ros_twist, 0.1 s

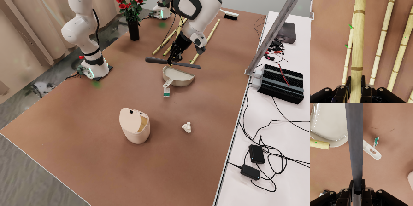R 536 -451 241, -41 -18 -90, 57 -82 -9, 17. L 366 107 236, 52 8 -85, -83 -19 -53, 21. Camera 817 -1084 770, -32 52 -79, 87 49 -3

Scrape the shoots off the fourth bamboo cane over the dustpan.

right_twist: {linear: {x: 0.016, y: 0.004, z: 0.009}, angular: {x: 0.01, y: -0.03, z: 0.01}}
right_gripper: {position: 0.000}
left_twist: {linear: {x: 0.008, y: 0.019, z: -0.003}, angular: {x: -0.08, y: 0.65, z: -0.24}}
left_gripper: {position: 0.000}
